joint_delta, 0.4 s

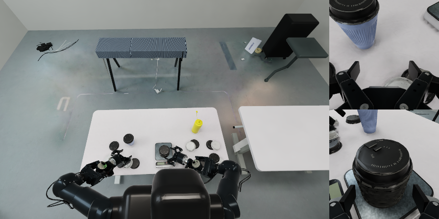R joints 44 -22 -12 78 58 17 9, 334 -33 69, 44 75 -49, 86 -50 1, 86. L joints -37 51 7 -84 -74 -13 0, 337 287 65, 56 -43 -71, -57 -82 5, 87. Camera 56 4 1252, 49 -1 -87, -2 -100 1

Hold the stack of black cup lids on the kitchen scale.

R485527505452493540484501 L483516488556454533548501
